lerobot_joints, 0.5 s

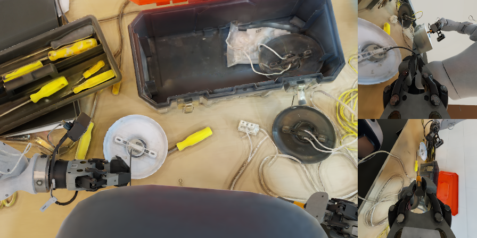R joints -44 13 -1 -118 -121 19 -45, 186 -239 183, 14 89 -44, 38 36 85, 13. L joints 9 -54 73 -89 15 -51 68, 214 116 119, 9 -99 -6, -45 -9 89, 2. Camera 189 5 1027, 17 2 -99, 11 -99 0
{"right_j1.pos": -44.4, "right_j2.pos": 13.3, "right_j3.pos": -0.7, "right_j4.pos": -118.3, "right_j5.pos": -120.9, "right_j6.pos": 19.0, "right_j7.pos": -44.6, "right_grip.pos": 11, "left_j1.pos": 8.9, "left_j2.pos": -53.9, "left_j3.pos": 73.0, "left_j4.pos": -88.9, "left_j5.pos": 14.6, "left_j6.pos": -51.4, "left_j7.pos": 67.9, "left_grip.pos": 2}

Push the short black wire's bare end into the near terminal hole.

{"right_j1.pos": -44.4, "right_j2.pos": 13.3, "right_j3.pos": -0.7, "right_j4.pos": -118.3, "right_j5.pos": -120.9, "right_j6.pos": 19.0, "right_j7.pos": -44.6, "right_grip.pos": 0, "left_j1.pos": 10.8, "left_j2.pos": -54.9, "left_j3.pos": 72.1, "left_j4.pos": -86.6, "left_j5.pos": 14.6, "left_j6.pos": -51.8, "left_j7.pos": 68.5, "left_grip.pos": 0}
